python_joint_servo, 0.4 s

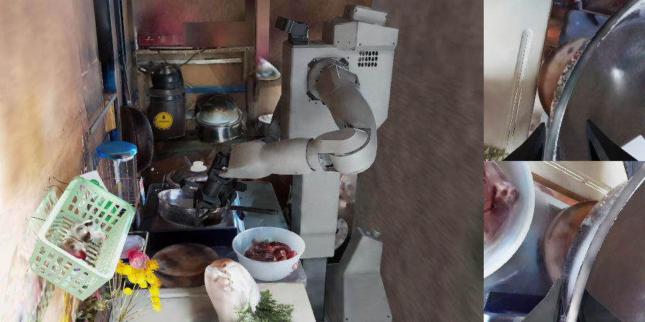R joints -20 -11 60 105 52 -41 67, 397 225 212, 23 48 -84, 88 26 39, 9. L joints 24 78 -49 -119 119 25 -48, 492 355 265, 46 -5 -89, 16 -98 14, 35. Camera 479 1804 983, -9 -94 -34, -100 9 0
right.servo_j([-0.357, -0.186, 1.042, 1.830, 0.899, -0.716, 1.174])
right.gripper.move(0.009)
left.servo_j([0.421, 1.364, -0.850, -2.077, 2.077, 0.431, -0.832])
left.gripper.move(0.035)

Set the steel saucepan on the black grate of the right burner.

right.servo_j([-0.344, -0.191, 1.042, 1.831, 0.899, -0.715, 1.159])
right.gripper.move(0.000)
left.servo_j([0.426, 1.546, -0.808, -2.204, 2.188, 0.408, -0.815])
left.gripper.move(0.036)
